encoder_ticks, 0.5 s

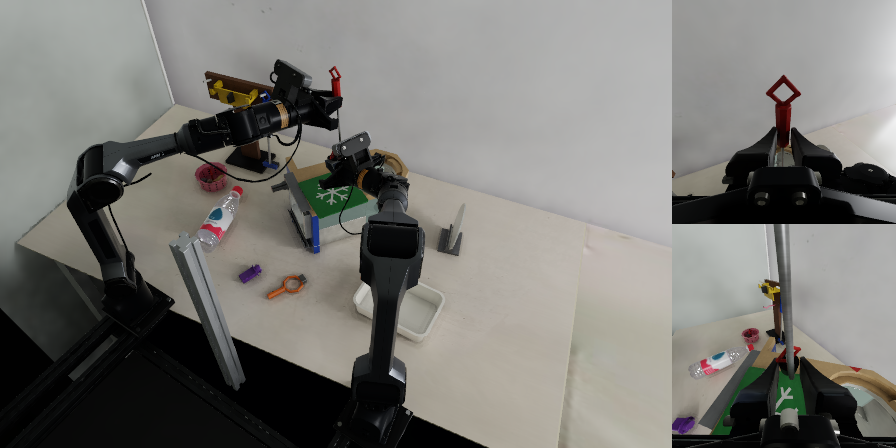R joints 17 105 -71 -82 -41 65, 435 -12 236, 48 82 -31, 86 -50 0, 25. L joints -41 95 -95 54 28 -58, 404 -25 434, 89 -40 -19, -41 -91 2, 17. Camera -352 -370 993, 60 27 -75, 41 -91 0
2241,3245,1239,1115,1578,2782,25,1580,3134,966,2668,2372,1391,17

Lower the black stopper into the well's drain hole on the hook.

2243,3236,1239,1111,1582,2788,0,1580,3134,966,2668,2372,1391,0
